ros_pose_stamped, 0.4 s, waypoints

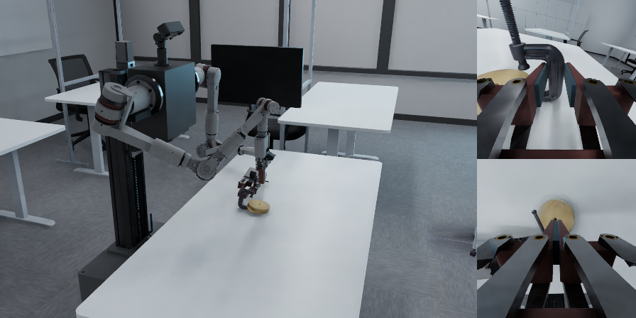R 439 -12 142, 1 0 -100, 0 -100 0, 0. L 356 -7 63, -2 -99 -12, -98 -1 20, 21. Camera 954 -1671 865, -33 88 -34, 94 35 0
right_pose: {position: {x: 0.4394, y: -0.0119, z: 0.1418}, orientation: {x: 1.000, y: 0.001, z: 0.005, w: 0.002}}
right_gripper: {position: 0.0000}
left_pose: {position: {x: 0.3562, y: -0.0073, z: 0.0634}, orientation: {x: 0.577, y: -0.478, z: 0.414, w: 0.517}}
left_gripper: {position: 0.0213}

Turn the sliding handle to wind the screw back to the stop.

right_pose: {position: {x: 0.4298, y: 0.0103, z: 0.1444}, orientation: {x: 1.000, y: 0.001, z: 0.005, w: 0.004}}
left_pose: {position: {x: 0.3561, y: -0.0076, z: 0.0634}, orientation: {x: 0.576, y: -0.480, z: 0.415, w: 0.516}}
left_gripper: {position: 0.0000}
